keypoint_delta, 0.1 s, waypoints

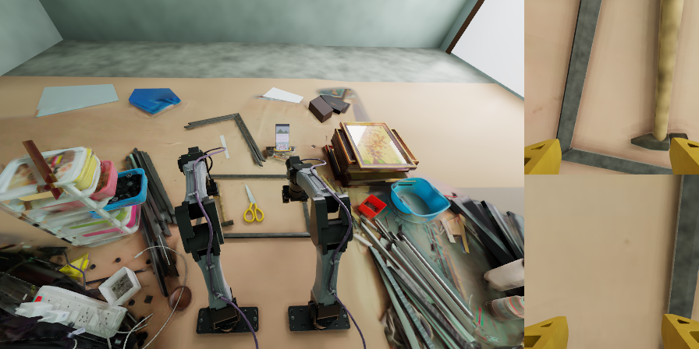R 162 785 518, 6 99 16, 100 -7 4, 49. L -214 723 483, -4 99 10, 96 1 28, 57. Camera 850, 2 76 65, 100 -3 0

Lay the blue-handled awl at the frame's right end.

R628479498540492542493483550 L500500500504500502495500499
